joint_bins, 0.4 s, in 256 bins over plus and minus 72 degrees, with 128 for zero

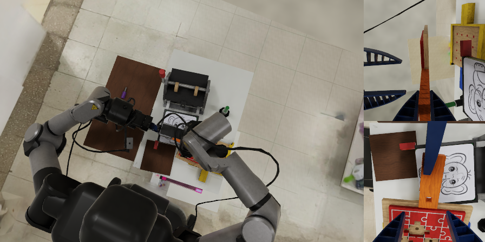R joints -124 -67 88 -101 52 -79 53, 338 -76 213, -2 23 -97, 99 12 1, 49. L joints -32 49 -16 -114 -66 -59 53, 337 -7 182, 1 -96 -27, 0 27 -96, 12. Camera 228 -119 1245, 16 8 -98, 41 -91 0

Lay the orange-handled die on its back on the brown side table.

132 131 121 128 132 128 140 121 128 128 128 128 128 128 128 0
